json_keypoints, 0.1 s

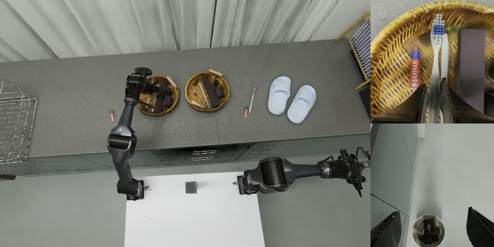R 22 -677 149, 7 -67 -74, -99 -10 0, 60. L 492 182 86, 40 -9 -91, -20 -98 2, 9. Camera -43 -8 1017, 33 2 -94, -5 -100 -3
{"right": {"points": [14.0, -597.4, 238.3, 61.5, -673.3, 149.0, -17.8, -681.5, 149.4]}, "left": {"points": [444.9, 193.4, 195.2, 489.5, 167.9, 85.8, 495.2, 196.4, 85.3]}}

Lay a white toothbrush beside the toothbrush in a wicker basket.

{"right": {"points": [14.0, -597.4, 238.2, 61.5, -673.3, 148.9, -17.7, -681.5, 149.3]}, "left": {"points": [446.6, 194.9, 190.9, 492.5, 174.9, 81.3, 496.7, 196.8, 81.3]}}
